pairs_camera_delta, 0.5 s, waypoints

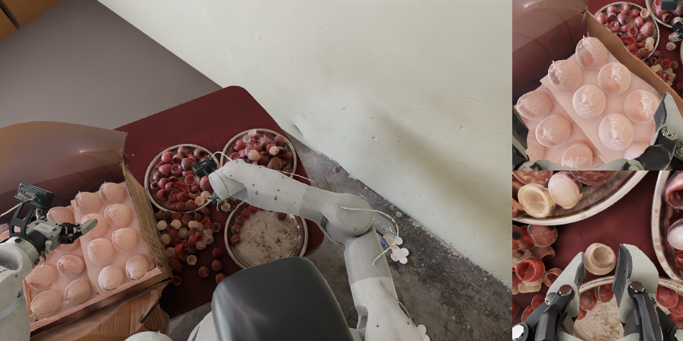R -107 90 1183, -18 27 95, 81 -51 30, 28. L -440 99 871, 24 -46 86, 95 28 -12, 126. Camera 1169, -1 -42 -91

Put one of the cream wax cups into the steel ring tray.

R: position x=+133 y=+123 z=-76 rotation rx=-5.2 ry=+1.8 rz=-16.4 grip=-28
